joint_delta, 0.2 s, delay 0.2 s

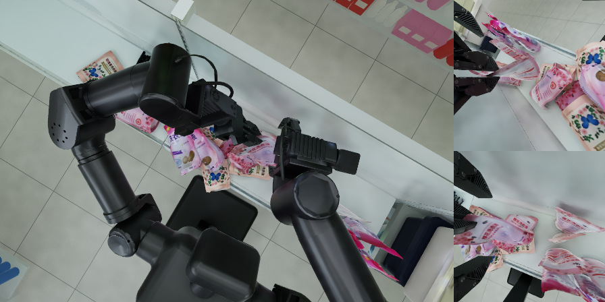R joints 15 -170 -53 -97 99 -35 -66, 391 7 289, 7 12 -99, -95 -29 -10, 103. L joints 54 132 96 -95 -43 -82 -7, 387 67 279, 13 -62 -78, 84 49 -25, 10. Camera 265 93 989, 7 4 -100, 51 -86 0

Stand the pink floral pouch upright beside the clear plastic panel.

L464562581460330440617490
